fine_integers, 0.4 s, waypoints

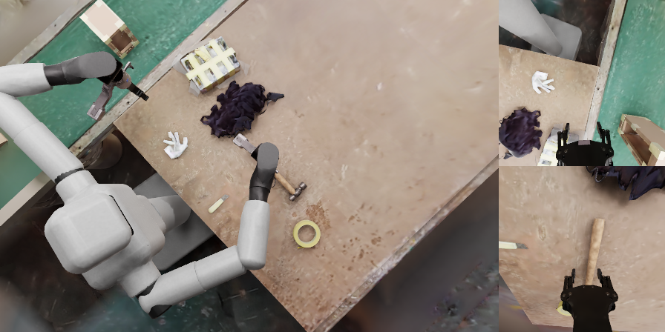R 496 -114 76, -1 -9 -100, 98 19 -3, 56. L 271 397 197, 0 0 -100, -33 94 0, 69. Camera 399 -128 1449, 4 4 -100, 80 -60 0
49588,-11395,7619,19609,23896,-1209,5556,27134,39696,19662,5322,-30944,-2,6940

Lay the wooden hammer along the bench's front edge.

52618,-16510,10097,20223,22648,-1447,5452,27132,39715,19646,5337,-30933,-2,7014
